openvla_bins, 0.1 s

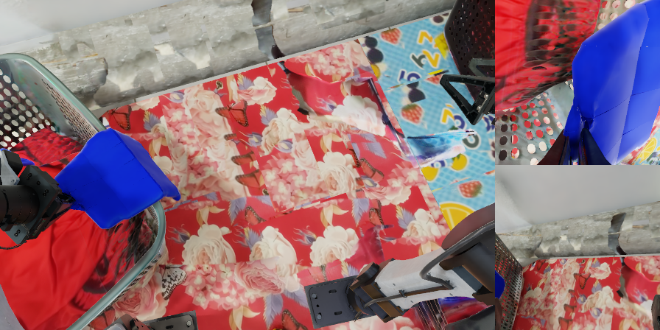R 334 -140 592, -67 -54 51, 74 -38 56, 98. L -306 63 649, 24 5 97, 61 -79 -11, 9. Camera 1009, 0 -30 -95

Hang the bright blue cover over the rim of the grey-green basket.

128 128 128 128 128 128 255 130 130 140 135 134 126 0
